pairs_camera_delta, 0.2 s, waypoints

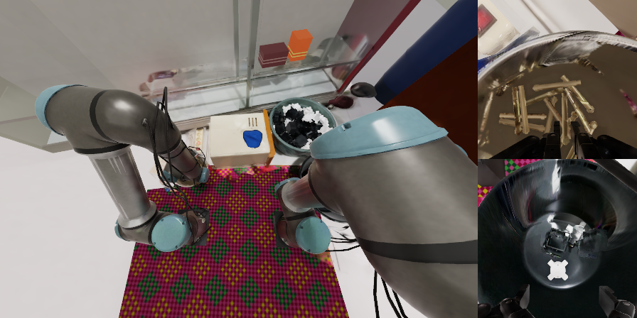R 587 105 658, 1 38 92, 10 -92 38, 87. L -327 81 951, -4 43 90, 75 61 -26, 17. Camera 747, -1 -38 -93

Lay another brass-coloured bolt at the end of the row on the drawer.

R: position x=+0 y=+0 z=+0 grip=+1 | L: position x=+0 y=+1 z=+2 rotation rx=+0.4 ry=+0.0 rz=+0.0 grip=-17
